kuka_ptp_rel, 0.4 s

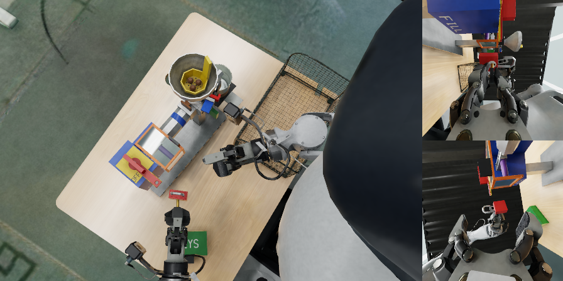R joints -116 -75 68 -115 -2 -1 20, 285 12 278, 67 72 -18, -17 -10 -98, 109. L joints 51 -31 11 -89 -35 -57 6, 287 147 249, 53 -85 -3, -1 -4 100, 7. Camera 220 101 1107, 11 -17 -98, -84 -54 0

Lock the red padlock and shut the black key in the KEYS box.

R: PTP_REL {A1 1.36, A2 -3.16, A3 -3.45, A4 2.34, A5 -5.27, A6 0.79, A7 -3.94}
R: GRIP(108.6)
L: PTP_REL {A1 2.81, A2 -0.85, A3 -5.06, A4 1.71, A5 -2.85, A6 0.71, A7 -4.78}
L: GRIP(0.0)
